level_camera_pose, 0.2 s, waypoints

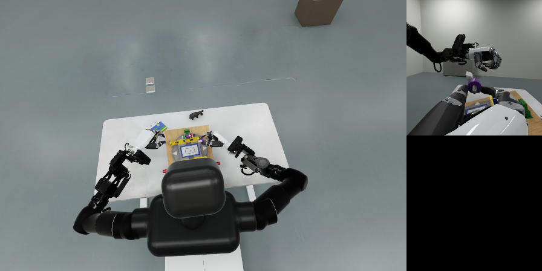R -22 932 492, -96 -19 -22, -22 -4 97, 16, tips -3 145 196, -3 166 211, -20 118 166, -41 123 160, -62 131 156. L -209 929 502, 83 49 26, 7 -55 83, 16, tips 13 122 200, 15 160 215, 27 115 170, 49 119 164, 70 124 158. Camera 1151, -1 87 49, 100 1 0
R495733373404481478478496597016t500500500i500500500m500500500r500500500l500500500 L448732376583549526507445583016t500500500i500500500m500500500r500500500l500500500

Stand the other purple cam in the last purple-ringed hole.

R495733373405481478478496597000 L466729371592532523502440580015
